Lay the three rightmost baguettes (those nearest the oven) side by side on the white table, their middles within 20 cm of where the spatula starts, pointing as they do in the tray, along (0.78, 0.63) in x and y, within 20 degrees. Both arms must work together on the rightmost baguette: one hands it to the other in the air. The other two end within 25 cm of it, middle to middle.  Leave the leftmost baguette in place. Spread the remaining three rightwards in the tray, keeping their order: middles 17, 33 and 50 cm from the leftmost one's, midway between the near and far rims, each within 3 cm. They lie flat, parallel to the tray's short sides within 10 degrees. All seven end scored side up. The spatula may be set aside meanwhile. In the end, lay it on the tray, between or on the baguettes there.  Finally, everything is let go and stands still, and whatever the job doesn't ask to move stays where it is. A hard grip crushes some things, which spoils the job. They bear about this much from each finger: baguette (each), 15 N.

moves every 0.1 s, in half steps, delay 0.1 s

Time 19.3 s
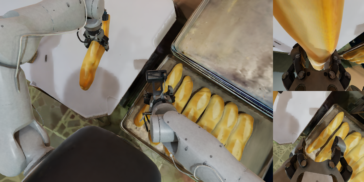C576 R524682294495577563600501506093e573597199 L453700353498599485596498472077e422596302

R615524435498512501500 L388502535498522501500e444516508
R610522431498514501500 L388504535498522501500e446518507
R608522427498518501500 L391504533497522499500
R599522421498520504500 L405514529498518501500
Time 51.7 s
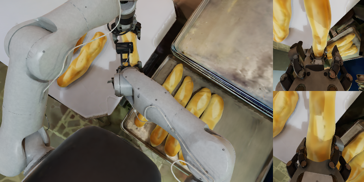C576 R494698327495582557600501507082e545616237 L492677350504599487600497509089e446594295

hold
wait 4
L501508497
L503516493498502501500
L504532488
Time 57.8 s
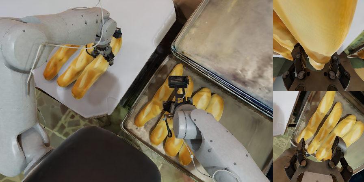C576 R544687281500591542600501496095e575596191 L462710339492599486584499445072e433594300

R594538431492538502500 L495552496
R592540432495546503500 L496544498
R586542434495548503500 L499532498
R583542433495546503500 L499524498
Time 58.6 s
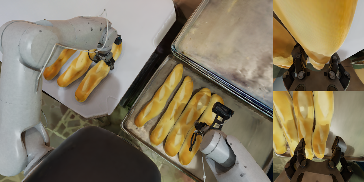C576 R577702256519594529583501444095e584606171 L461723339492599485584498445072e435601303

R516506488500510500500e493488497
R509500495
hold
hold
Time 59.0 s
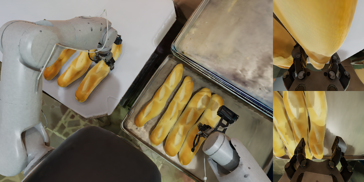C576 R579703253520594528579501439095e584606170 L461723339492599485584498445072e435601304

hold
R505510504 L499502498500500500514
R509518506 L499502498500500500514
R511536510 L499492498500500500509
R514548515e500500538 L500482500
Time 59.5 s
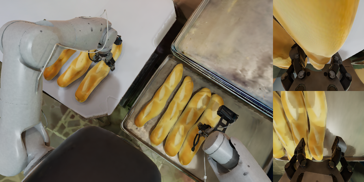C576 R580706254520594528579501439095e584606171 L461723338492599485584498445084e435601303

R511550510498498501500e498498539 L499464503
R511546503 L499452503
R508540498 L495438508
R506536494 L488430512
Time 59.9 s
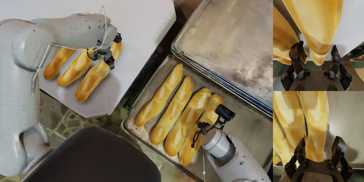C576 R582715257520594528580501439095e585608177 L461716338492598485583499445084e433597301

R506532494500502500500 L468434524
R508530493e499500517 L450442533
R507528489e497496518 L421458543505498497500
R510526485 L405468551510498494500e417484494
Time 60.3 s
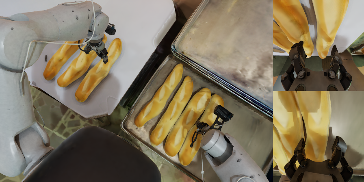C576 R583720257520594529579502439097e585609180 L453704343492599485583499444084e426591299

R506520491 L390484546511498491500e403490494
R503514493 L388492540513498487500
R502506496 L382496537514498489500
R501504497 L382498537514498489500
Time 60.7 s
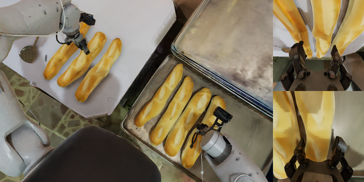C576 R584723256520594528579501439097e585609181 L431701353498600494582499443084e409589297

R502504499e494488513 L382500537513498487500
R502504499e492486514 L382500537513498487500e405520478
R505500497 L379498540516498488500e406528475
L384498540515498486500
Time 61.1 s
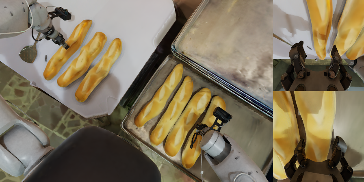C576 R584723255520594528579501439097e585608182 L406701360506600504581498442084e392591293

L383498538515498486500
L381500539516498488500
L394502534514498492500
L409500532512498493500
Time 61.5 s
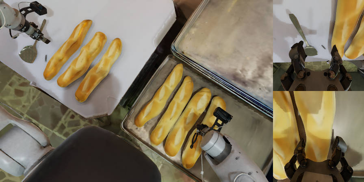C576 R584723255520594528579501439097e584608182 L383701368514598514580497441084e379598289

Re493488511 L437500524508498493500e463538492
Re493488511 L455500515506496494500e470532493
L485498509504498495500
L496498505
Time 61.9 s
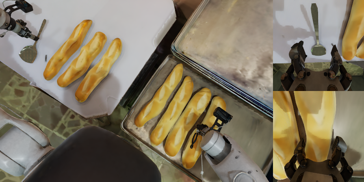C576 R584723255520594528579501439097e584607184 L371701372518597519581497441084e373604288

hold
hold
hold
hold
hold
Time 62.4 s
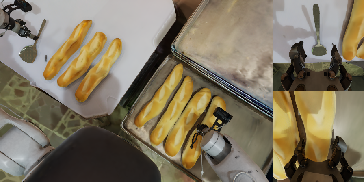C576 R584723255520594528579501439097e584606184 L371701372518596520581497441084e373604288

hold
R500500500500502500495
R500500500500502500495
R500500500500500500490
R500500500500500500490
R500500500500500500490
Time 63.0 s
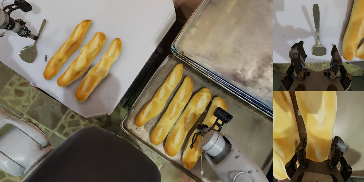C576 R584723255520594528579501438088e584606184 L371701372518596520581497441084e373604288

R500500500500500500490
R500500500500500500490
R500502500500500500490
R500502500500500500490
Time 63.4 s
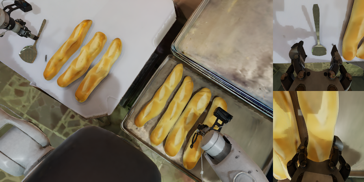C576 R584723255520594528579501438078e584606184 L371701372518596520581497441084e373604288

R500502500500500500490
R500502500500500500490
R499502498500500500495
R499502498500500500495
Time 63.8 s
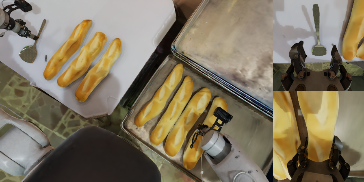C576 R584723255520594528579501438076e584606184 L371701372518596520581497441084e373604288

R502498499500500500495
R505496497498500501505
R521492488
R536488483
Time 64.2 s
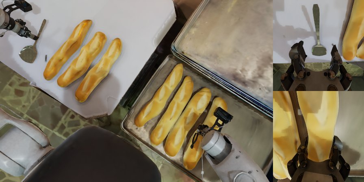C576 R585723254520594527579501439076e583606183 L371701372518596520581497441084e373604288

R562488472
R579490464
R594494455
R597494452502500499500
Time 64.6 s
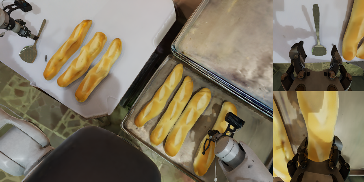C576 R597722248519594527580501440076e583604176 L371701372518596520581497441084e373604288

R599494451
R599494451
R599494451e506518459
R599496451502500499500e507522461
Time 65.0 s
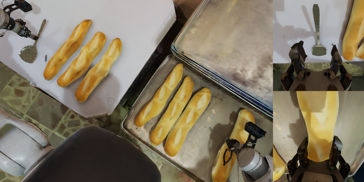C576 R616721238519594527580501440076e584605168 L371701372518596520581497441084e373604288

R586498460
R577500460
R553502472
R537506480
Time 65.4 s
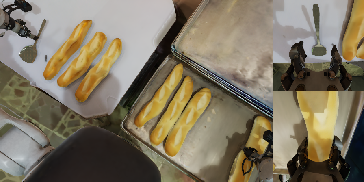C576 R633721230519594528581501441076e585609164 L371701372518596520581497441084e373604288

R517504490
R510502494
R503502498
hold
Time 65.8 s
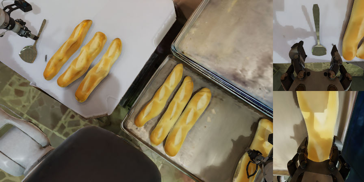C576 R636722228519594528580501440076e585610163 L371701372518596520581497441084e373604288

hold
hold
R500500500500498500514
R500500500500500500514
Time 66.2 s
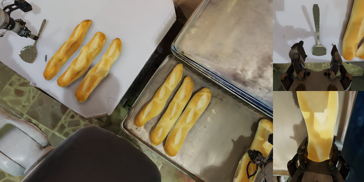C576 R637722228519594528580501441077e585610163 L371701372518596520581497441084e373604288

R500500500500500500510
hold
hold
hold
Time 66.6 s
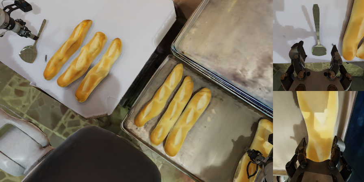C576 R637722228519594528580501441089e585610163 L371701372518596520581497441084e373604288

hold
R500492500
R500484500
R501466502
R499454503
R492438510
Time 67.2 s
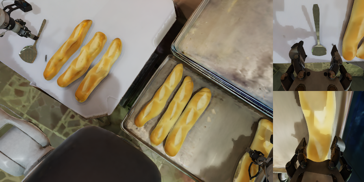C576 R637718228519594528580501441089e584608162 L371701372518596520581497441084e373604288

R482432513
R461436524
R442444531
R417460541498498501500e485478490
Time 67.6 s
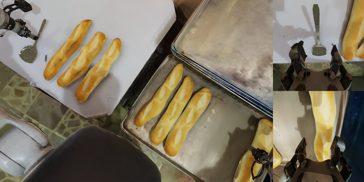C576 R631706231519594528580501440089e581602159 L371701372518596520581497441084e373604288

R403472548e490484499
R389486556499498503500
R388496554497496502500
R385502553497496502500
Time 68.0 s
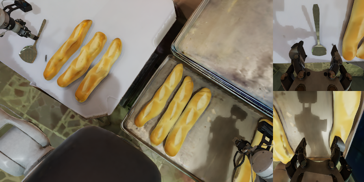C576 R611702240518595526580501439089e579598161 L371701372518596520581497441084e373604288

R384504552497496502500
R384504552495496503500e508504549
R386504551495496503500e506506557
R384506552498496504500
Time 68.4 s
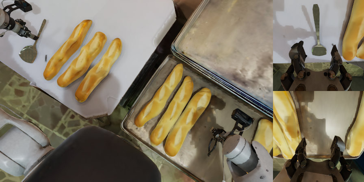C576 R589702250517596524580501440089e579597170 L371701372518596520581497441084e373604288

R385506549497496502500
R399506542497496502500
R414504536497494502500
R440504525e470476558
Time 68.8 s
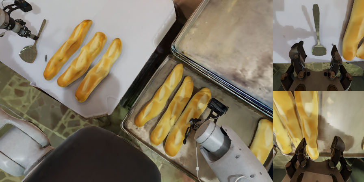C576 R568703260515596522580502440089e578597183 L371701372518596520581497441084e373604288

R459502518e465468547
R489498509
R498498504
hold
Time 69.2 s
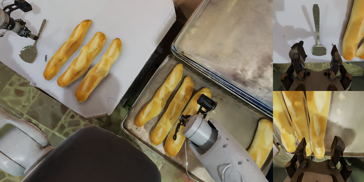C576 R560704262514597522581502441089e574594191 L371701372518596520581497441084e373604288

hold
hold
R505508504 L500500500500500500460
R507518508 L500500500500500500460
R512538509e491502531 L500500500500500500462
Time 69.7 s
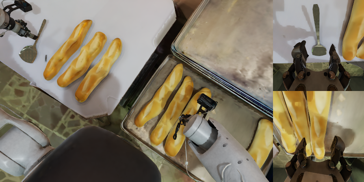C576 R561704263514596522581502442089e574594192 L371701372518596520581497441062e373604288

R513550511e490508541 L500500500500500500481
R514550503 L500500500500500500492
R507548500
R507542496
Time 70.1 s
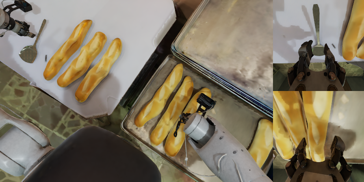C576 R563713265514596522581502442089e573596197 L371701372518596520581497441035e373604288

R508536493497502499500
R508530493e496508516 Le490508495
R508528493e495504515 Le489508493
R510526489
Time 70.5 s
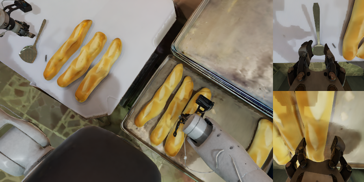C576 R564719265514596523581502441090e574600201 L371701372518596520581497442035e372605288

R509526488
R504518491
R503512493
R502508496
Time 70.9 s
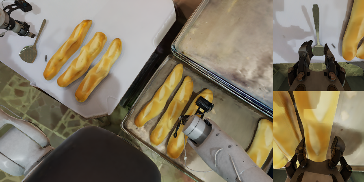C576 R565723264514597522581501441090e574601202 L371701372518596520581497441035e372605288

R502504496
R503502498
R502502499
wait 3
R501502497500502500495
R501502497500502500495
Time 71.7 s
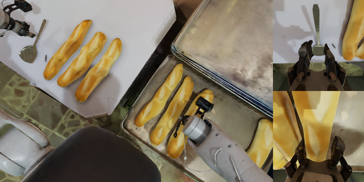C576 R566723264515597521580501441089e575601202 L371701372518596520581497441035e372605287

R501500497500500500490
R500500500500500500490
R500500500500500500490
R500500500500500500490
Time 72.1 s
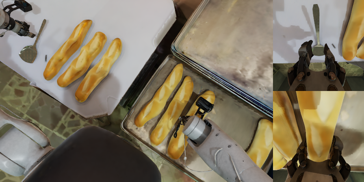C576 R566723264515597521580501441078e575601202 L371701372518596520581497441035e372605287

R500500500500500500490
R500500500500500500490
R500500500500500500490
R500500500500500500490
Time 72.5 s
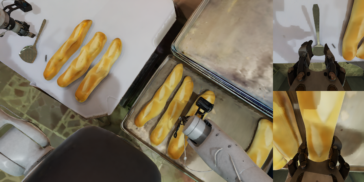C576 R566723264515597521580501441072e575601202 L371701372518596520581497441035e372605287

R500500500500500500495
R500500500500500500495
R502498499500500500495
R505494497500500500505
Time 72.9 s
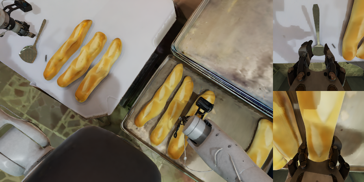C576 R566723264515597521580501440072e575601202 L371701372518596520581497441035e372605287

R523490491
R537488487
R562488474
R578490467503498501500
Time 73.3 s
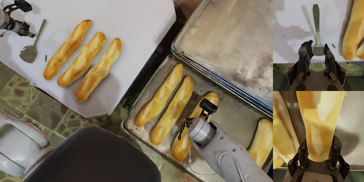C576 R571722261514597521581501441072e575600198 L371701372518596520581497441035e372605287

R594494462
R600494460500500500500
R592496463
R581496467
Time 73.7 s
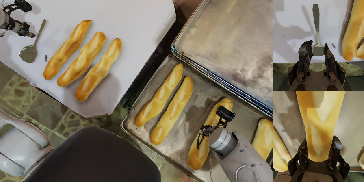C576 R591722252513597521582501443072e578599188 L371701372518596520581497441035e372605287

R555500478e514510468
R538500486e512510477
R520502495
R512502497
